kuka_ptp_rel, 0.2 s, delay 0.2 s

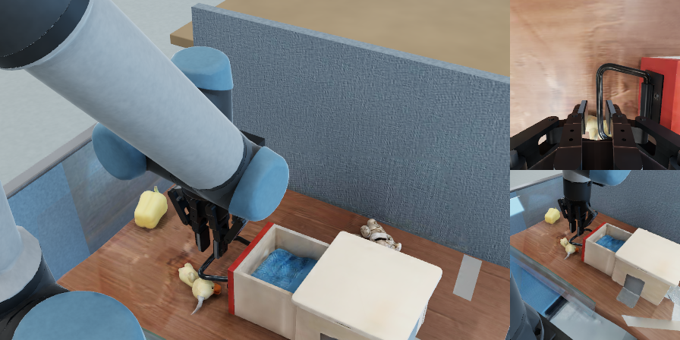R joints -187 -92 145 -143 -90 -6, 337 92 60, 1 0 -100, -2 -100 0, 21. Camera -243 -324 717, 69 41 -59, 51 -86 0

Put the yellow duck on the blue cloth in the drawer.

PTP_REL {A1 4.77, A2 -0.13, A3 -0.34, A4 -0.10, A5 -4.64, A6 19.58}
GRIP(44.0)
